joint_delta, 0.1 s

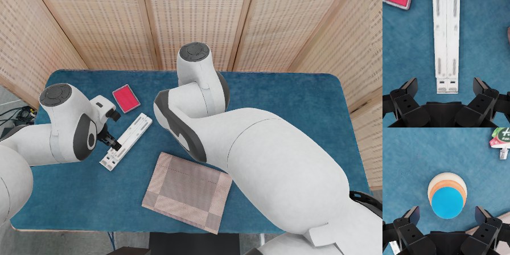R joints 24 27 0 -104 0 131 23, 593 13 151, 0 -1 -100, -69 -73 0, 85. L joints -16 5 23 -143 -4 147 -4, 469 312 127, 0 0 -100, -51 -86 0, 85. Camera 249 -6 873, 37 3 -93, 8 -100 0

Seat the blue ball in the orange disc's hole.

R500480501504501475500499 L500500500500500500500499
